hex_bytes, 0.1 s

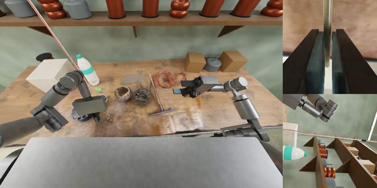R 189 358 290, -98 -16 -12, 18 -97 -16, 68. L -277 551 199, 8 91 -41, 98 0 19, 4. Base. Head 0 54. Camera 633, -1 82 58, 100 1 0

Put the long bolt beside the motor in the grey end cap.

8008008008008008002D27828036EC800800800FFF800800800800800
